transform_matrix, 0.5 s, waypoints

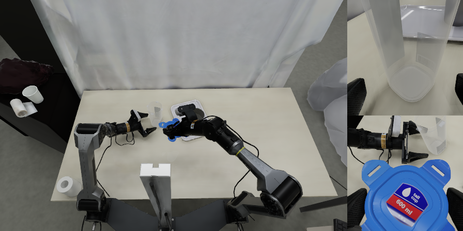R 272 -29 290, 39 60 -70, 50 -78 -38, 88. L 446 114 45, 47 -79 -39, -86 -51 0, 98. Camera -119 -32 990, 54 1 -84, 1 -100 0
right matrix: 0.774 0.502 0.386 0.272 0.205 -0.776 0.597 -0.029 0.599 -0.383 -0.703 0.290; gripper: 0.088
left matrix: 0.196 -0.859 0.473 0.446 -0.334 -0.512 -0.791 0.114 0.922 -0.003 -0.387 0.045; gripper: 0.098

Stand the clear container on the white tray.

right matrix: 0.774 0.501 0.386 0.272 0.205 -0.776 0.596 -0.029 0.599 -0.382 -0.704 0.289; gripper: 0.077
left matrix: 0.187 -0.858 0.478 0.461 -0.309 -0.514 -0.801 0.087 0.933 0.002 -0.361 0.033; gripper: 0.099
